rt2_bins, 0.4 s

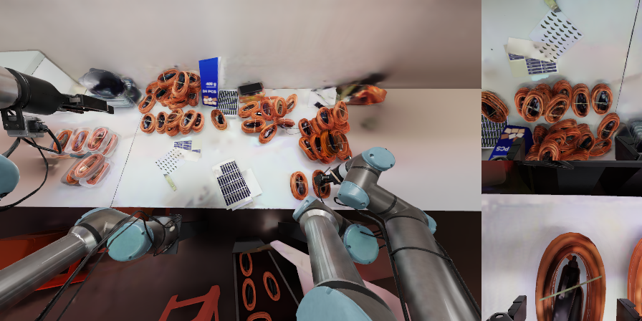R 242 -405 57, 0 0 -100, 0 100 0, 88. L 373 444 424, 48 0 -88, 1 100 0, 88. Camera 74 5 758, 38 1 -93, 1 -100 -1

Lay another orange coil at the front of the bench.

0 192 167 160 128 128 137 0 128 128 128 128 128 128 0
